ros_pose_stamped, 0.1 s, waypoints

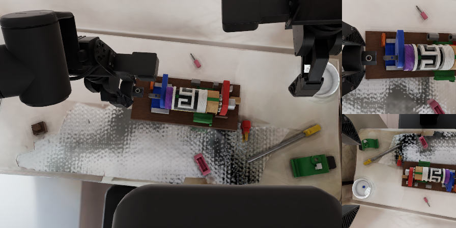R 361 -144 321, 1 -10 -99, 100 7 0, 100. L 343 154 82, 1 -26 -97, -100 2 -1, 44. Camera 135 36 855, 21 2 -98, 9 -100 0
right_pose: {position: {x: 0.3612, y: -0.1443, z: 0.3211}, orientation: {x: 0.679, y: 0.732, z: -0.035, w: 0.036}}
right_gripper: {position: 0.1003}
left_pose: {position: {x: 0.3428, y: 0.1543, z: 0.0821}, orientation: {x: 0.693, y: -0.709, z: 0.096, w: 0.089}}
left_gripper: {position: 0.0437}

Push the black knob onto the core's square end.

right_pose: {position: {x: 0.3609, y: -0.1447, z: 0.3214}, orientation: {x: 0.681, y: 0.731, z: -0.038, w: 0.034}}
right_gripper: {position: 0.1002}
left_pose: {position: {x: 0.3429, y: 0.1518, z: 0.0711}, orientation: {x: 0.690, y: -0.711, z: 0.097, w: 0.091}}
left_gripper: {position: 0.0000}
